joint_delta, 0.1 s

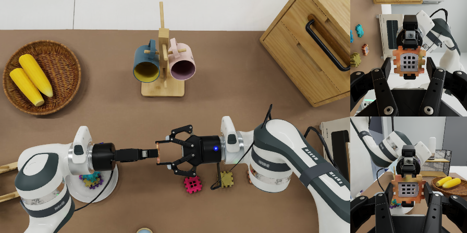R joints -7 15 27 -124 99 107 -139, 488 42 243, -5 100 0, 100 5 0, 54. L joints -3 6 -9 -134 -100 98 50, 486 52 241, 5 -100 -1, 0 -1 100, 62. Camera 487 4 911, 15 -1 -99, -2 -100 1

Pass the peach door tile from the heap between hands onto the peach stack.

R499498500499500498501488 L500497501499501499498526
